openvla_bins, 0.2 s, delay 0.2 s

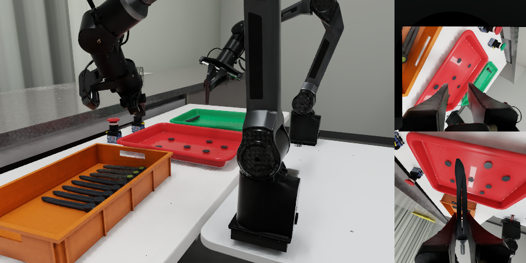R 36 -140 960, -52 80 -30, 85 44 -29, 12. L -138 -59 737, 13 56 82, -25 -78 57, 31. Camera 293, 0 -96 -27

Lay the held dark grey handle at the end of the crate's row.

121 124 117 120 120 137 0 135 120 139 136 128 115 83
